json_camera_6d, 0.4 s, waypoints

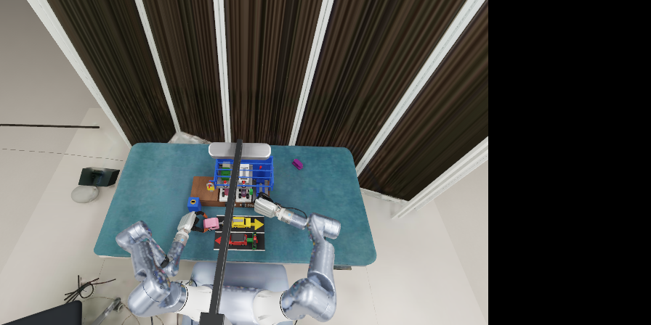R 96 170 1260, 4 -18 98, -100 -5 3, 11, tips -18 100 100, -38 112 129, -34 77 77, -48 82 64, -65 80 58. L -190 302 1267, 80 22 56, -16 -82 55, 55, tips -4 91 126, 11 134 149, 13 82 72, 32 78 72, 49 80 66. Camera 1273, 0 -57 -82
{"right": {"position": [0.096, 0.170, 1.260], "rotation": [-0.042, 0.982, 0.182, -0.998, -0.048, 0.029], "gripper": 0.011, "thumb": [-0.018, 0.100, 0.100], "index": [-0.038, 0.112, 0.129], "middle": [-0.034, 0.077, 0.077], "ring": [-0.048, 0.082, 0.064], "little": [-0.065, 0.080, 0.058]}, "left": {"position": [-0.190, 0.302, 1.267], "rotation": [-0.580, 0.532, 0.616, -0.161, -0.817, 0.554], "gripper": 0.055, "thumb": [-0.004, 0.091, 0.126], "index": [0.011, 0.134, 0.149], "middle": [0.013, 0.082, 0.072], "ring": [0.032, 0.078, 0.072], "little": [0.049, 0.080, 0.066]}}

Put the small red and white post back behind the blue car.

{"right": {"position": [0.085, 0.168, 1.275], "rotation": [-0.029, 0.983, 0.183, -0.999, -0.033, 0.019], "gripper": 0.001, "thumb": [-0.018, 0.100, 0.100], "index": [-0.038, 0.112, 0.129], "middle": [-0.034, 0.077, 0.077], "ring": [-0.048, 0.082, 0.064], "little": [-0.065, 0.080, 0.058]}, "left": {"position": [-0.189, 0.302, 1.267], "rotation": [-0.580, 0.533, 0.617, -0.161, -0.817, 0.554], "gripper": 0.061, "thumb": [-0.004, 0.091, 0.126], "index": [0.011, 0.133, 0.148], "middle": [0.013, 0.082, 0.072], "ring": [0.032, 0.078, 0.072], "little": [0.049, 0.080, 0.066]}}
